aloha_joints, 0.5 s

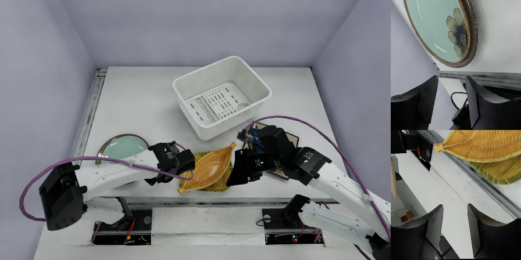R joints 41 52 44 -41 -31 35, 99 -78 166, 7 75 -65, 34 -63 -69, 35. L joints -60 78 52 -78 -40 -23, 154 243 110, 45 48 -75, -49 -56 -66, 42. Camera -115 46 863, 50 -1 -87, -1 -100 0
[-1.042, 1.361, 0.905, -1.360, -0.694, -0.404, 0.44, 0.719, 0.908, 0.764, -0.717, -0.542, 0.616, 0.37]

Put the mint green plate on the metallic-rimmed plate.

done
